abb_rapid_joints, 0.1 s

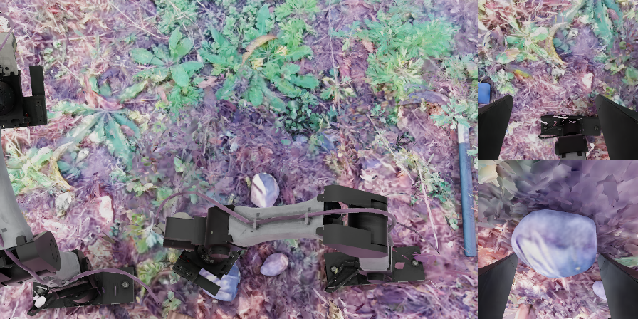R joints 82 105 69 -45 -9 27, 8 20 210, -12 17 -98, 81 -55 -20, 86. L joints 12 85 107 -86 4 10, 271 360 488, 44 2 -90, 2 -100 -1, 87. Camera -184 -3 1472, 33 -3 -94, -8 -100 0
T_ROB_R: MoveAbsJ [81.6,104.9,69.1,-45.5,-8.6,26.6], vmax, fine, tool0;
T_ROB_R: g_MoveTo 86.1;
T_ROB_L: MoveAbsJ [12.1,84.9,107.2,-86.4,4.3,10.2], vmax, fine, tool0;
T_ROB_L: g_MoveTo 87.0;

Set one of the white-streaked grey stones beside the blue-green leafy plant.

T_ROB_R: MoveAbsJ [83.1,106.1,70.2,-45.9,-6.7,28.4], vmax, fine, tool0;
T_ROB_R: g_MoveTo 87.0;
